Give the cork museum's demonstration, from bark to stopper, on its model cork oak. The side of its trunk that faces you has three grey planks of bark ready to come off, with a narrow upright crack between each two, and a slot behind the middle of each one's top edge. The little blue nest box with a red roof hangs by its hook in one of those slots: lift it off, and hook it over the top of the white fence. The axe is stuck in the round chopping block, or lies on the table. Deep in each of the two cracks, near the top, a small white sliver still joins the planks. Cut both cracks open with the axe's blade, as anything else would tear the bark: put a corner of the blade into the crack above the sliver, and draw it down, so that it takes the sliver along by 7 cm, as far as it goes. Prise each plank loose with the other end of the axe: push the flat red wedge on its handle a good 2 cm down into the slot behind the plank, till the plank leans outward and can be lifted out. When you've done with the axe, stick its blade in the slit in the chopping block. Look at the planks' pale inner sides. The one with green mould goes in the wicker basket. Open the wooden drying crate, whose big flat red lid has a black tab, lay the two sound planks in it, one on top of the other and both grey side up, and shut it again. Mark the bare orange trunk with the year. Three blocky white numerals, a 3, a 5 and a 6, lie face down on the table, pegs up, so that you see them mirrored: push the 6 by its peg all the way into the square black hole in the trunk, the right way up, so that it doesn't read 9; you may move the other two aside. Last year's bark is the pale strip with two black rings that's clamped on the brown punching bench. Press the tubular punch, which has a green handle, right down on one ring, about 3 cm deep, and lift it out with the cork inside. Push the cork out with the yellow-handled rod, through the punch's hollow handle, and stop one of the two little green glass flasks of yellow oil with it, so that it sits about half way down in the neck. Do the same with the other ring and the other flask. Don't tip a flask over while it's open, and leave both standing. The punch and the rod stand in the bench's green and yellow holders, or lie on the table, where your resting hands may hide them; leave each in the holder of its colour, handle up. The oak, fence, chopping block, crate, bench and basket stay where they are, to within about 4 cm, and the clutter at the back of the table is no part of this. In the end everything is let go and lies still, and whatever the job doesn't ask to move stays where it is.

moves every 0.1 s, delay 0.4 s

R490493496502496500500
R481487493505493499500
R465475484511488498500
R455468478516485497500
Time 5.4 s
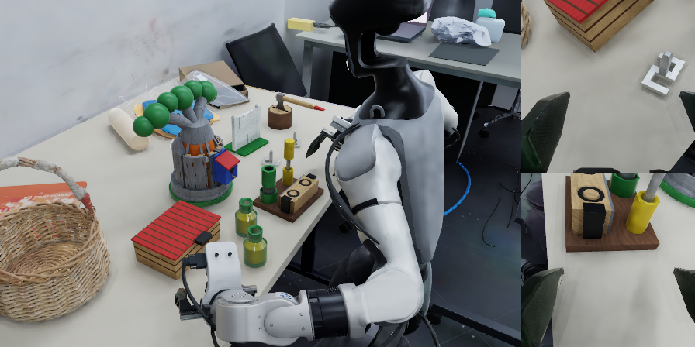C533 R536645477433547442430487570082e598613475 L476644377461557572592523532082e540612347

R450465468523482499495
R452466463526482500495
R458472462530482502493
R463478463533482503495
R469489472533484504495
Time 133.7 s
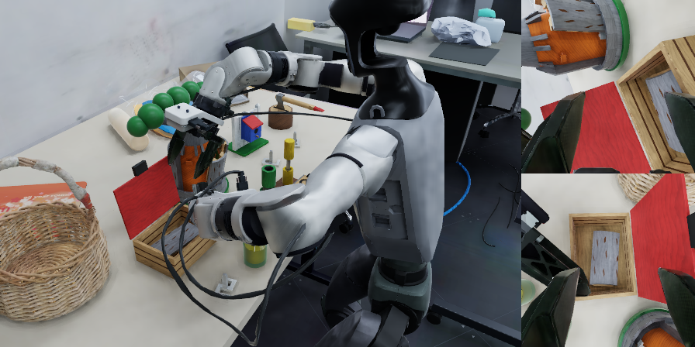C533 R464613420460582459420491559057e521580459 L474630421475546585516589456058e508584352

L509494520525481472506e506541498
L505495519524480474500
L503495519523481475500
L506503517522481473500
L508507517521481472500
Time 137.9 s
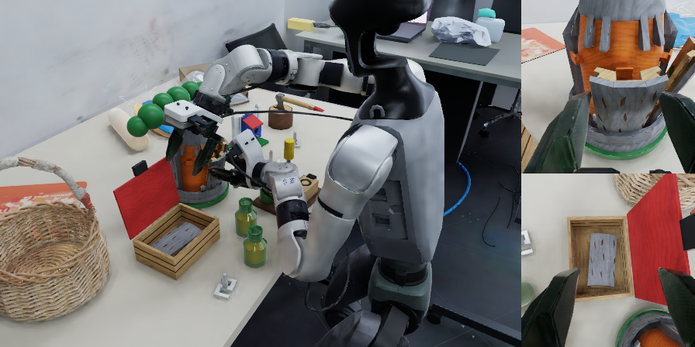C533 R463612420459581458420490559057e521579459 L474631455418519555556500583049e518632384

R495495503496500504500
R490489506491501509500
R485479512484502516500 L502491499
R483470516479502521500 L504482497
R495462527481501520500 L506475496
R508459534486499518500 L507474497
R529470536497495507500 L508485494498507501490
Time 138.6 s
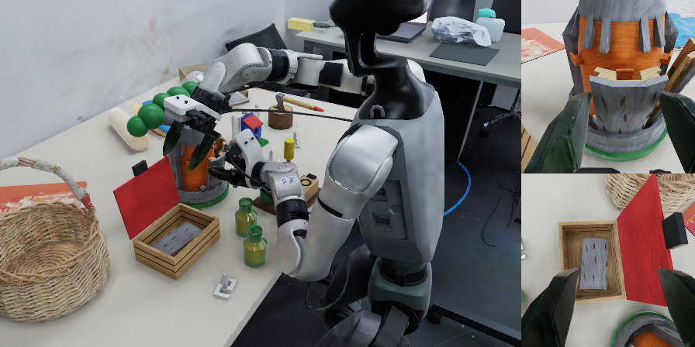C533 R460610423452575455422488562057e522581463 L474631455418520554556501583049e518632384

R543483533505491498500 L509495492495513502490
R549488524513492485500 L505500490490522505490
R549488516518494478500 L503499491486527507490
R539492505516497477500 L499499490482530508490
R530501505513501480500 L498498492481531507490
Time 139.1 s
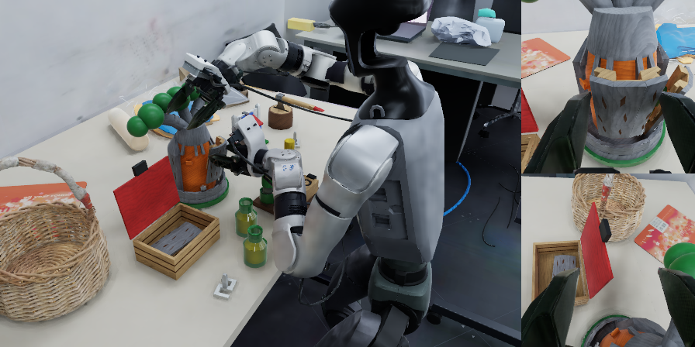C533 R462597442436554445428483567057e531584480 L475623453419519556558503582049e514630384

R516507503507502487500 L496499489478529506490
R506506503503502493500 L495501486475526505490
R501505502501501497500 L495501482473524504490
R500503502 L496501479471522503490
R500502502 L494503475469519502490
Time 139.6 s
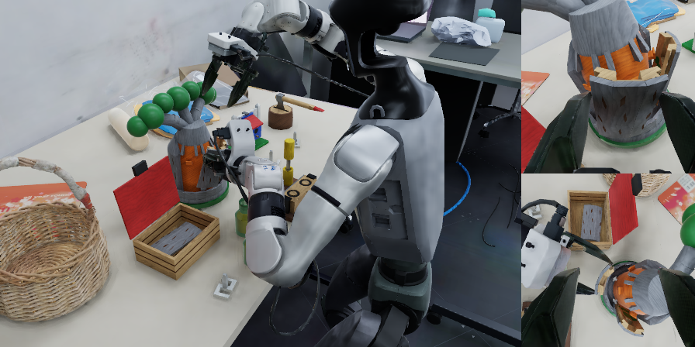C533 R478590447456578456420487559057e536570482 L474622449445529578583530547049e504616369

R500502501 L490504472468516503490
R500501501 L485510470467511503490
L481515469467509503490
L479519468466506503490
L477520468465505504490
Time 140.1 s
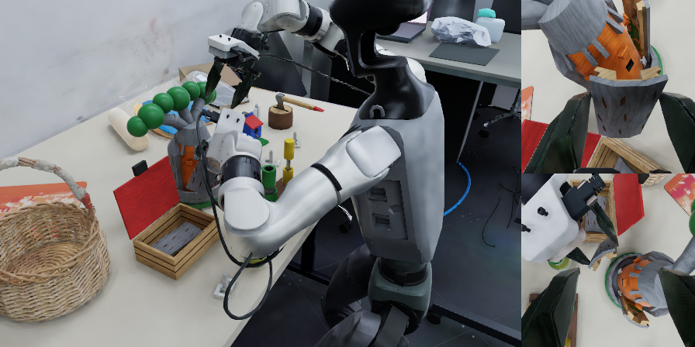C533 R479592447458581458420489559057e536568482 L473620443472559576589545497049e496597365

L479517471465504504490
L479515471465503504490
L480510473465502505490
L481506473464502506490
L484501478470500506490
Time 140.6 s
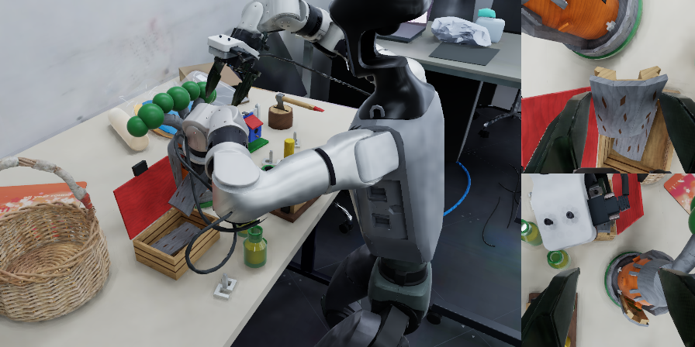C533 R479592447458581459420489559057e536568482 L468625433480588542583538460049e492586371

L486499480476499505490
L490499487487498503490
L492498493495498503490
L495497497499497502490
L495496499
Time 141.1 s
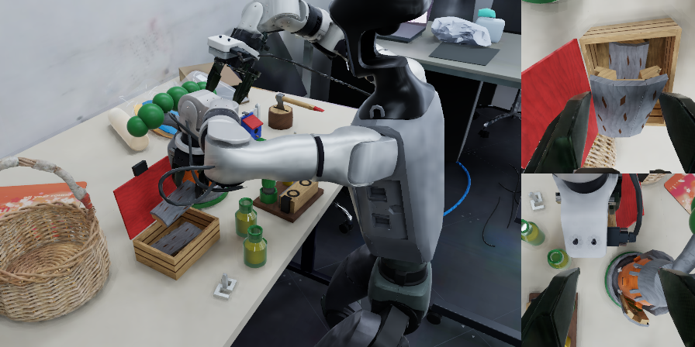C533 R479592447459581459420490559057e536569482 L464629424477597497577517439048e489581383

L496496499
L495496500
L496497500
L497497500
L499498500
